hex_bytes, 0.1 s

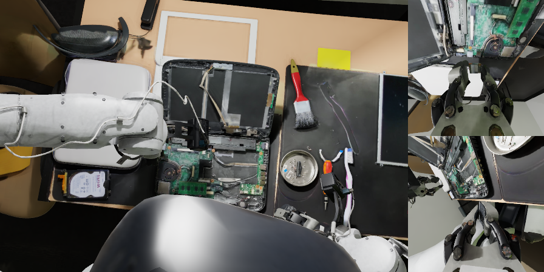R 167 946 22, -62 67 41, 56 74 -37, 0. L -111 947 170, 0 100 0, 1 0 -100, 25. Camera 1024, 0 98 21, 100 0 0

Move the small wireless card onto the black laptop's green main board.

800800800800800800FFF8738228068057F27EDFFF
